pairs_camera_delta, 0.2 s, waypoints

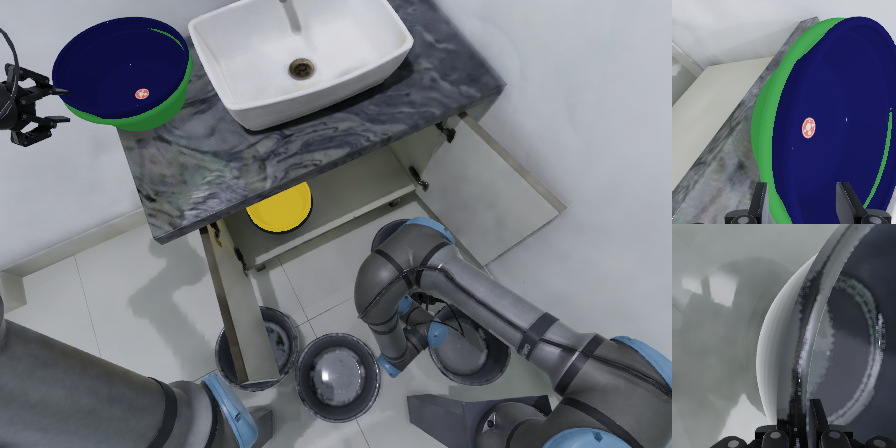R 360 401 1351, 54 48 69, 77 4 -63, 15. L -541 -233 717, 20 -32 92, 25 -90 -37, 47. Camera 752, 0 -38 -93

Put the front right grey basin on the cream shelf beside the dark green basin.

R: position x=-55 y=-103 z=-93 rotation rx=-3.5 ry=-9.6 rz=-25.1 grip=-15 | L: position x=+1 y=+0 z=+0 rotation rx=-0.5 ry=+0.1 rz=-0.4 grip=+1
